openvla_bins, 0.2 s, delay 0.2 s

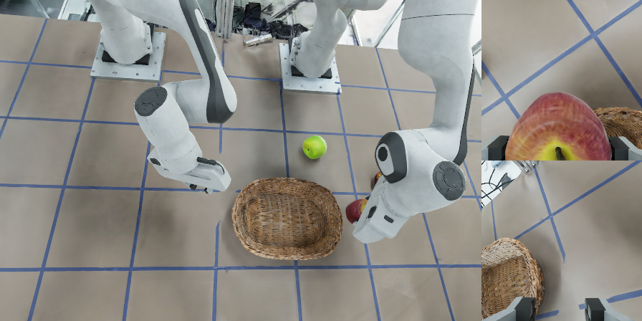R -107 72 697, 23 66 71, -89 -16 43, 38. L 346 141 735, -12 38 92, -56 73 -38, 70. Camera 847, 12 -39 -91

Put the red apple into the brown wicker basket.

128 128 128 128 128 128 131 104 126 125 129 124 118 213
